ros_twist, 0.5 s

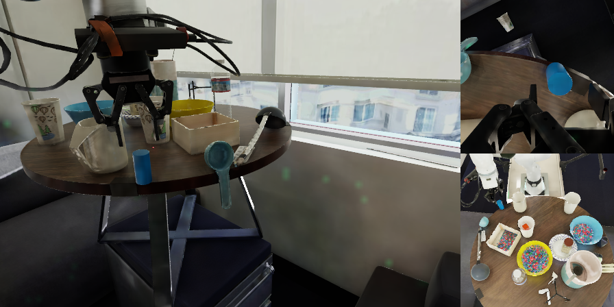R 340 -204 88, 1 0 -100, -86 51 -1, 58. Camera 55 -603 234, 76 54 -36, 57 -82 -3

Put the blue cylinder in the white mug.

twist: {linear: {x: 0.000, y: -0.002, z: -0.037}, angular: {x: 0.00, y: 0.00, z: 0.00}}
gripper: {position: 0.058}
